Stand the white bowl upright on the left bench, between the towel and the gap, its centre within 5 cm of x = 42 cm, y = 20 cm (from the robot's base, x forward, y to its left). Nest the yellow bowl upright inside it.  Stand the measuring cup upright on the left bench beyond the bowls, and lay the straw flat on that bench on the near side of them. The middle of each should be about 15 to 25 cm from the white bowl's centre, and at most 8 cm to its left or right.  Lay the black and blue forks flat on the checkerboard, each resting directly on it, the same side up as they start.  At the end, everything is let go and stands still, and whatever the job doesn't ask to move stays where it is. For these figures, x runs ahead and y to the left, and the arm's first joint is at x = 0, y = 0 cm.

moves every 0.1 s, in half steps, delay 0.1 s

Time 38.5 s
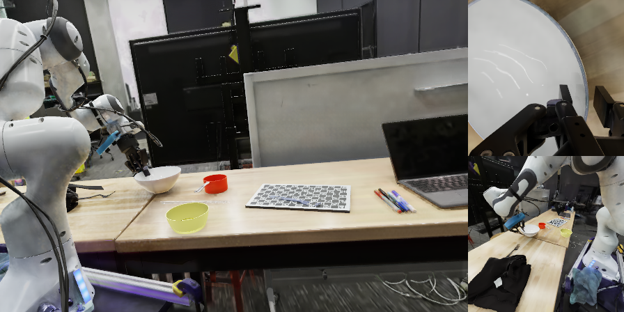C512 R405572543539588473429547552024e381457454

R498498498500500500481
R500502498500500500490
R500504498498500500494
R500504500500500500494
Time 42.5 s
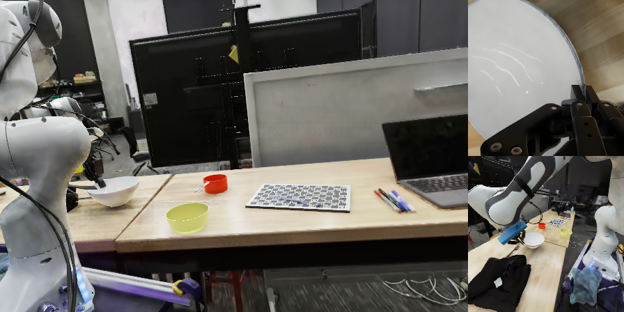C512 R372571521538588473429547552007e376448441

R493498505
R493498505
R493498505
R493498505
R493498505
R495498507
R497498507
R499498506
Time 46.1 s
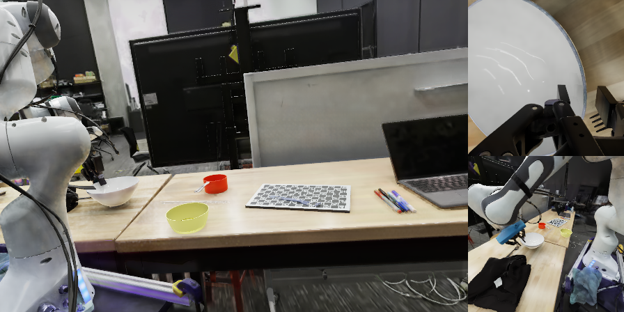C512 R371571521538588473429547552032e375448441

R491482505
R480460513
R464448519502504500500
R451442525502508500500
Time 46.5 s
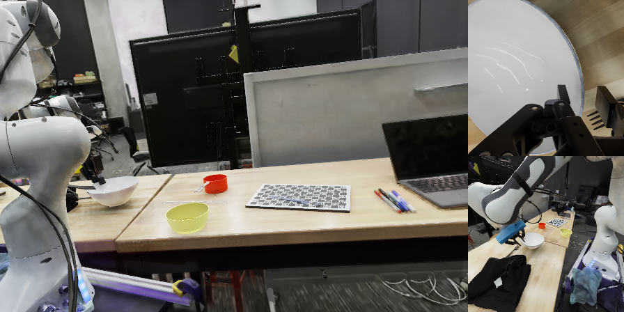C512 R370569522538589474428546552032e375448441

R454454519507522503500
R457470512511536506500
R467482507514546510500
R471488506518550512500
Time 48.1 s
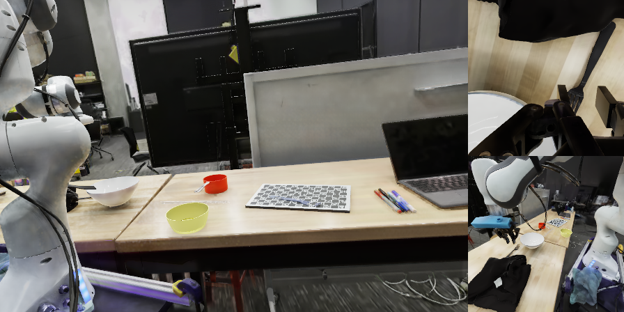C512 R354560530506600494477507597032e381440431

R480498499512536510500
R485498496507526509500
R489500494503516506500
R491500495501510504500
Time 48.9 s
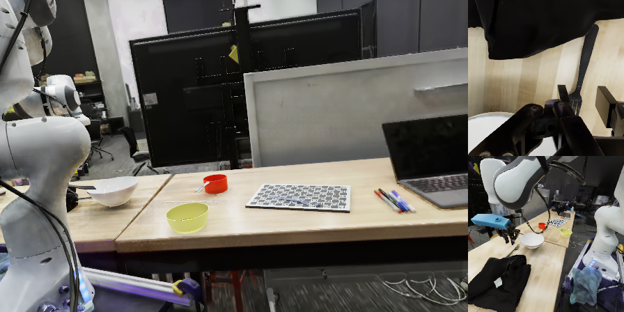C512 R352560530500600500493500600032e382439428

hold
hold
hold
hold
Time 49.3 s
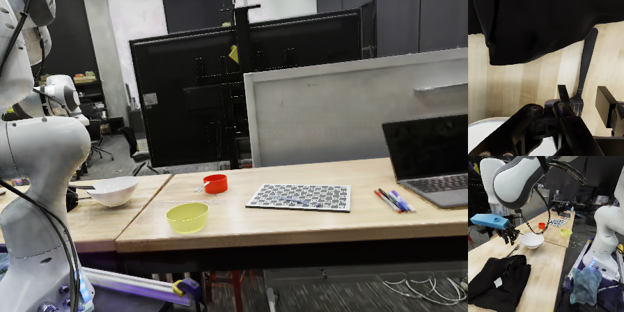C512 R351559529499600500495500600032e382439428

hold
R510524513500506498500
R520548523500512498500
R525570531500516500500
R524584537500518500500
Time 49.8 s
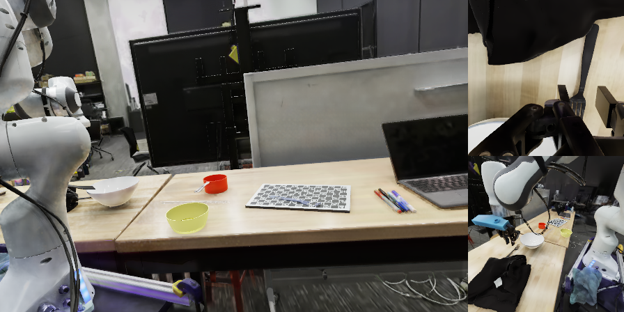C512 R354563530500600500499500600032e381440430

R517564532500514500500
R510560529502510500500
R504552526502508500500
R502550524502508500500
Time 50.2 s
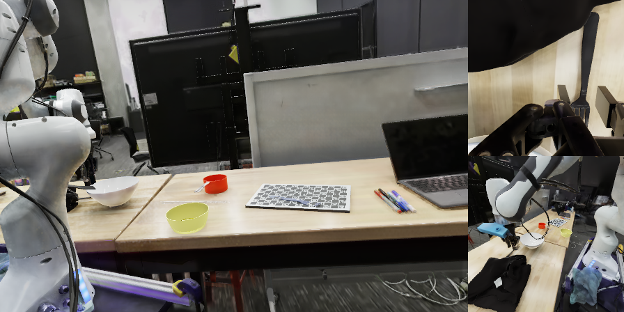C512 R356573532500600499505501600032e379443435

R501538520
R501534520
R501530518
R501528518
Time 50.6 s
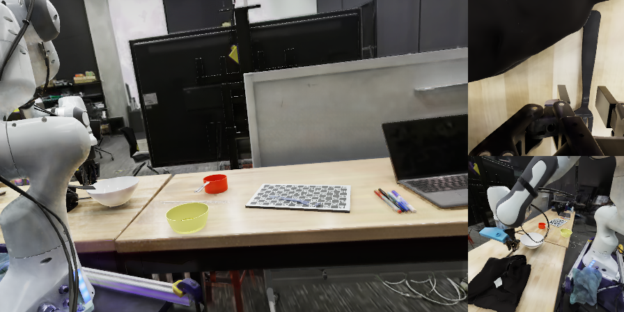C512 R356578533501600499508501600032e377445438

R498526516
R498526516
R498524514
R498524514
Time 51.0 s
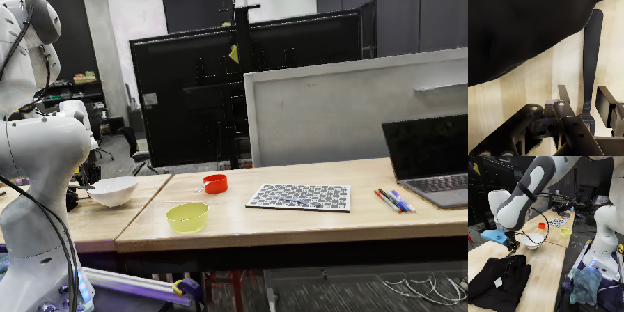C512 R356582533501600499509501600032e376447440

R496522515
R496516515
R496510515
R496506515
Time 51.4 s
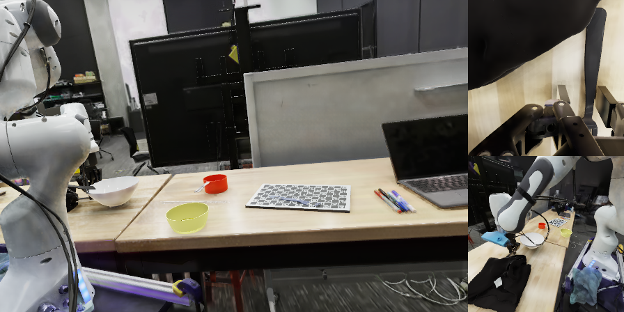C512 R357584533502600499509501600032e376448441

R496504515
R496504511
R497504508
R499504504
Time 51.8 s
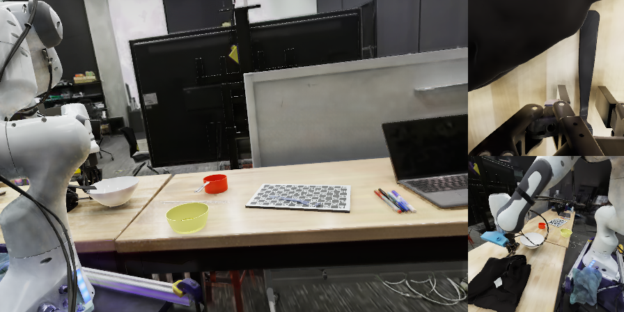C512 R356584534501600500509500600032e376448442

hold
R500500500500498500468
R500498498500498500468
R500498498500498500470
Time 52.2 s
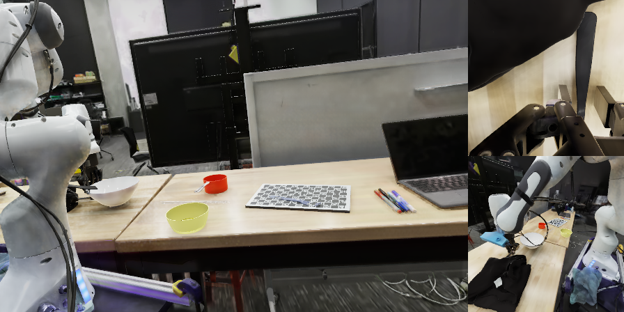C512 R356585535500600500509500600026e376449443

R501500496500500500479
R501500496500500500489
R501500496500500500491
R501500496500500500491
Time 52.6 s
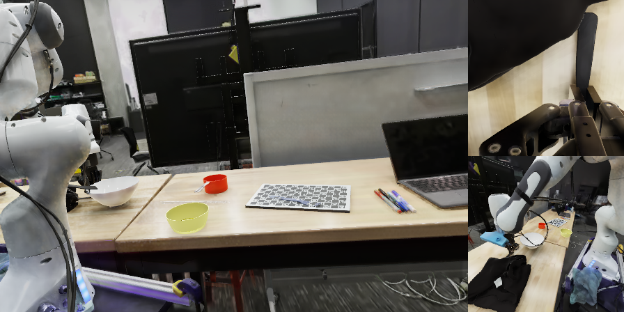C512 R356585535500600500508500600010e376449443

R501500496500500500491
R501500496
R501500496
R501500496
R501500496
R501500496
R501500496
R501500496
R501500496
R501500496
R501500496
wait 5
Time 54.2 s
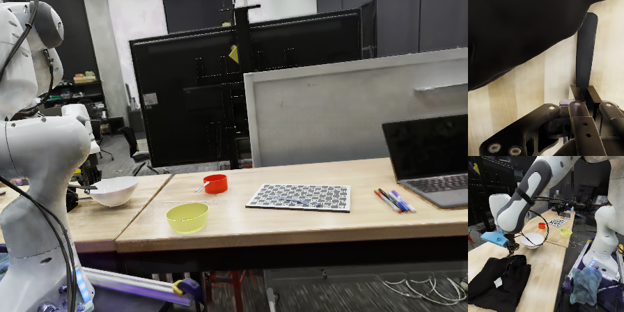C512 R356585535500600500508500600010e376448442

R506476511
R511454523
R521428533
R528408542
R543402542
R552402541498502498491
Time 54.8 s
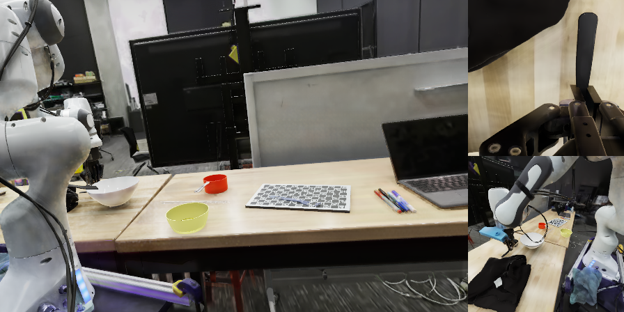C512 R358578538499600501508499600010e378447440

R565414531
R574424523
R583436514497502496491
R590446507
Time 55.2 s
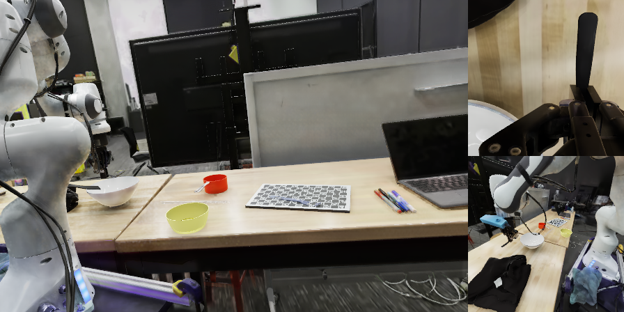C512 R367567542498600501510499600010e383444437

R595456498497502496491
R598464490497502494491
R598472480497502494491
R597476474497502494491
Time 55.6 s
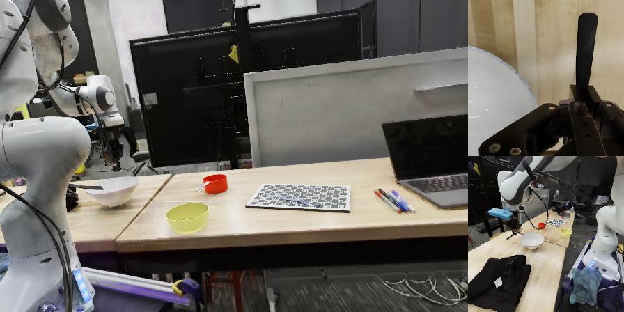C512 R381562542498600501512499599010e387442435

R597482470
R597484470497502496491
R599486469
R599488471
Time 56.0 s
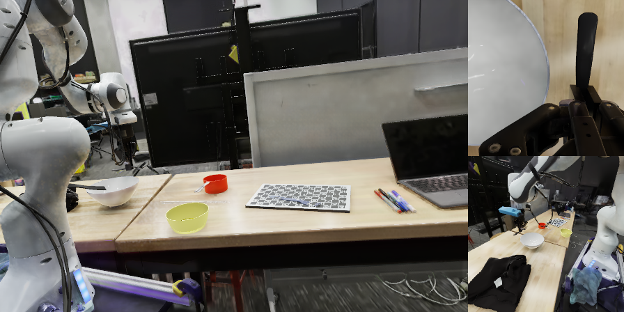C512 R396562538498600500513500599010e391440432

R597490472499502496491
R595490474
R596490476
R596490478503502495491
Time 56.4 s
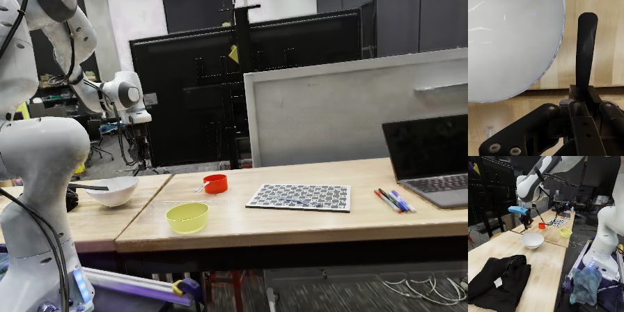C512 R408562533498600499515502599010e394439431

R598490478503502495491
R598492478503502495491
R598492478
R598492480
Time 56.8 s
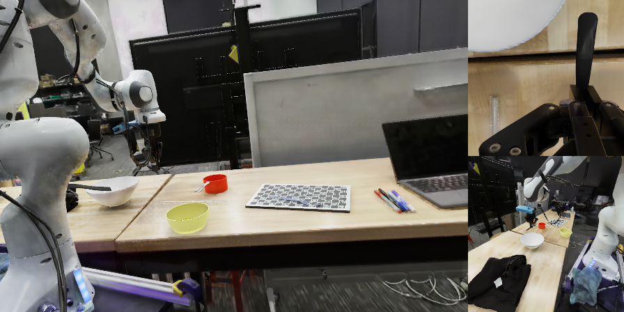C512 R422563528498600499516502599010e398438429

R596490480503502495491
R596490482
R596490482
R596492482503502495491
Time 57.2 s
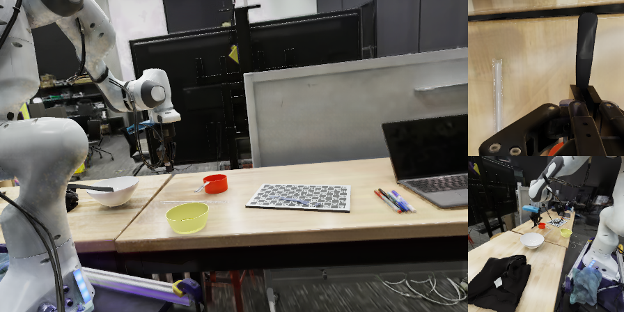C512 R436564524498600499517501599010e401438428

R596492482
R597494484502504498491
R597496484
R599498485
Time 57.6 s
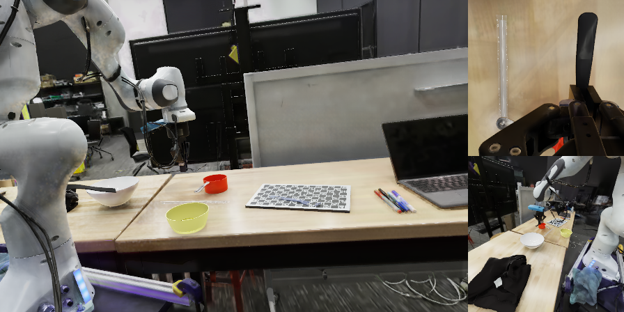C512 R451564518499600499519501598010e404438428

R600500489502504498491
R602500493
R605500497
R607500498
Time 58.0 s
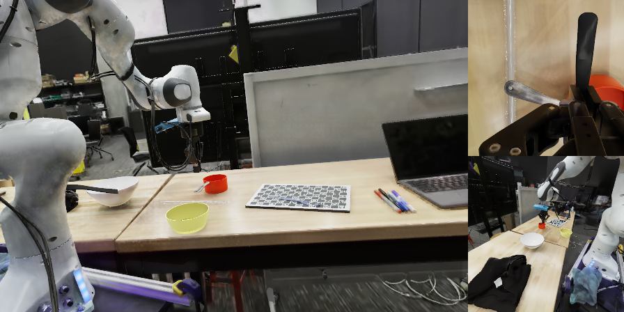C512 R462564513498600500520501598010e407438428

R609502498499504496491
R611502498
R611502496
R611502496
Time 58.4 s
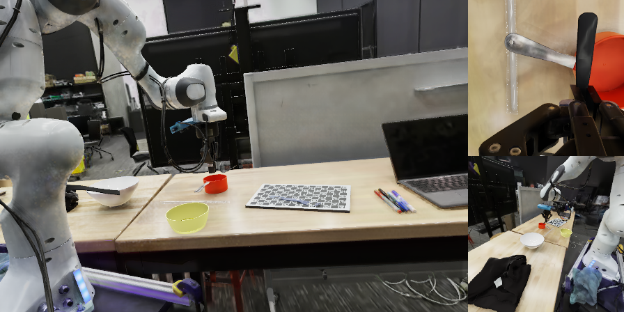C512 R476565509499600501522500598010e411440430

R608502494498502498491
R608500494
R606500493498504498491
R606500491
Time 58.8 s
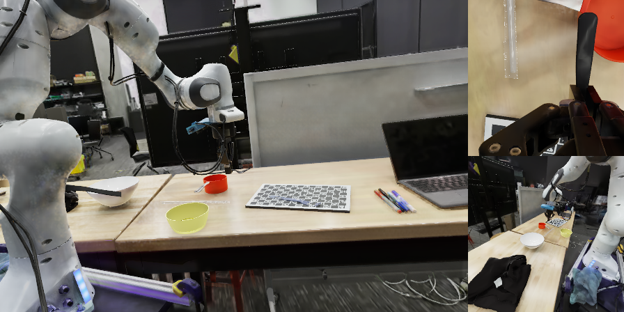C512 R490566505500600502523499597010e415442433

R605500489
R605500489496502501491
R608500490
R608500490496502501491
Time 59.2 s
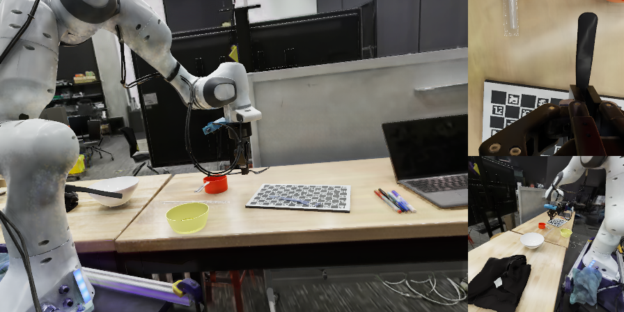C512 R506567501501600502525498597010e421446435

R608502490
R608504490496502503491
R606506491
R606508493496502503491
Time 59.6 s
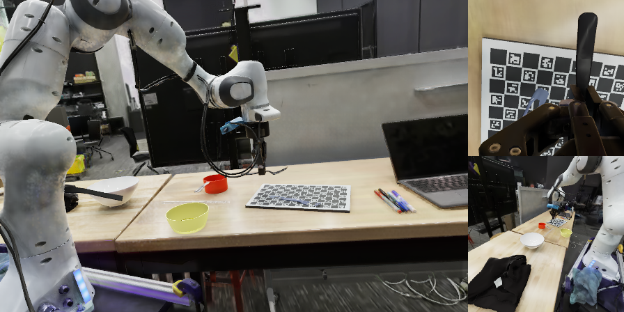C512 R518568496501600502526498597010e427450437

R606512493
R604516495496502501491
R603522497
R601528497496502503491
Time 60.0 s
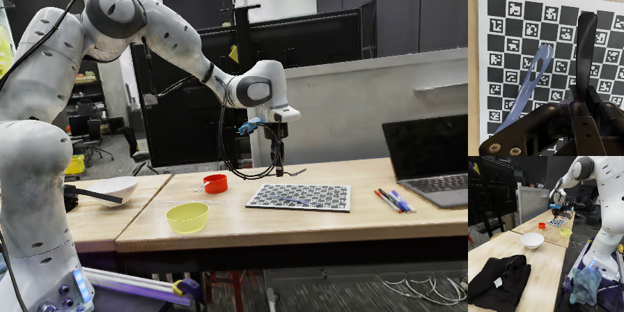C512 R532570492501600501528498596010e434456440

R576522505
R568528508
R558532510
R554532510
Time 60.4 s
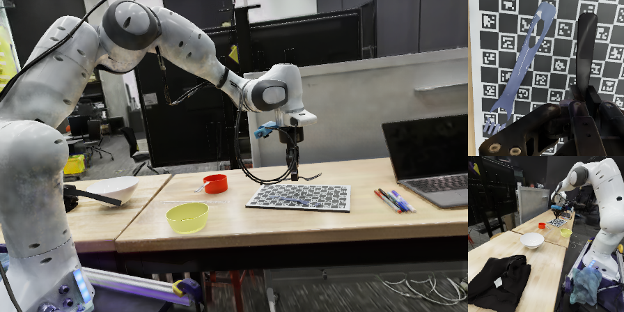C512 R542574489501600501529499596010e441463441

R542524512
R532524513
R523522517
R517522518
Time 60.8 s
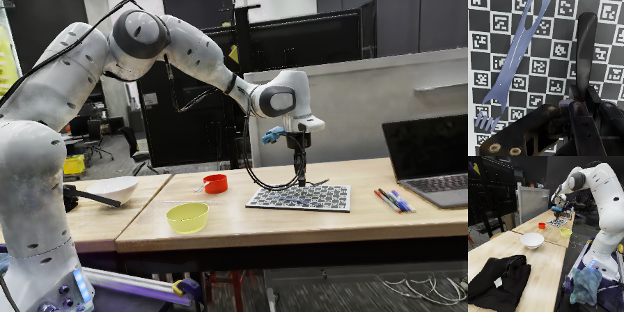C512 R547578488501600500529500596010e445467442

R514522516
R514520516
R516518516
R518518515
